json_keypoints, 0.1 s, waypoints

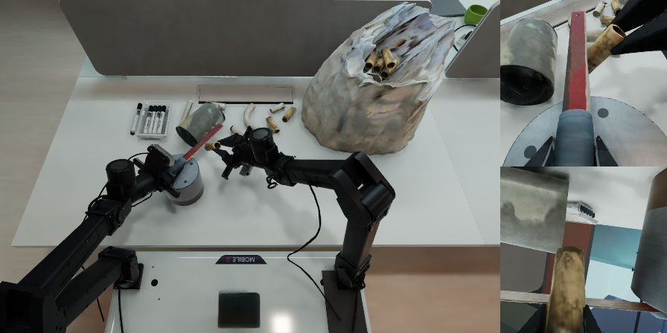R 352 68 128, 47 81 -35, -88 43 -17, 23. L 280 183 133, 72 -55 -41, -62 -78 -4, 26. Camera -158 -18 879, 51 -1 -86, 0 -100 1
{"right": {"points": [296.6, -28.9, 170.2, 371.5, 59.1, 131.5, 333.4, 77.9, 124.3]}, "left": {"points": [193.2, 249.5, 182.5, 265.8, 165.3, 131.8, 294.3, 201.3, 133.8]}}

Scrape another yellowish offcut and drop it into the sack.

{"right": {"points": [297.4, -29.1, 169.8, 362.0, 64.3, 129.7, 344.3, 72.9, 126.3]}, "left": {"points": [189.4, 247.7, 176.4, 266.1, 171.8, 122.9, 278.9, 187.2, 123.1]}}
